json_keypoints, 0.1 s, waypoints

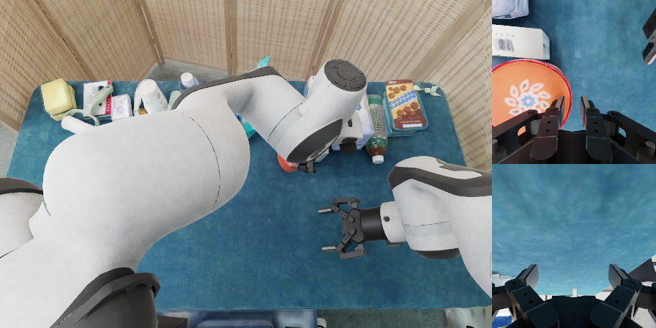R 354 -205 73, -6 74 -67, -100 -9 0, 85. L 516 -132 141, -2 1 -100, -100 -9 2, 21. Camera 222 1 828, 37 1 -93, 8 -100 2
{"right": {"points": [361.5, -293.9, 153.1, 406.1, -200.7, 72.7, 301.6, -209.9, 72.6]}, "left": {"points": [518.6, -133.3, 260.8, 495.6, -133.8, 141.2, 536.5, -130.0, 140.4]}}

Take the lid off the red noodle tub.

{"right": {"points": [360.8, -292.8, 153.5, 405.2, -200.6, 71.8, 300.6, -209.6, 72.2]}, "left": {"points": [518.5, -133.5, 253.3, 497.5, -135.7, 133.5, 538.1, -131.8, 133.2]}}
